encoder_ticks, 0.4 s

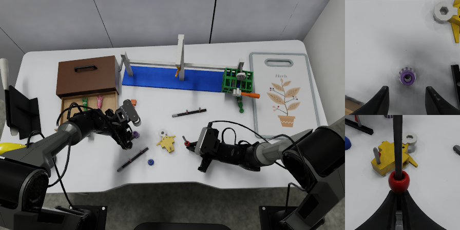R joints 32 108 -25 -38 -44 3, 233 -32 38, 30 77 -56, 93 -36 0, 5. L joints -13 94 -43 -24 30 69, 283 181 55, 15 -30 -94, -87 -49 1, 38. Camera 3 -5 844, 40 4 -92, 0 -100 -4
2411,3278,1765,1615,1543,2079,5,1903,3122,1557,1772,2393,2836,38

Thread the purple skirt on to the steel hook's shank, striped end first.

2411,3278,1765,1615,1543,2079,0,1876,3197,1568,1696,2302,2899,38
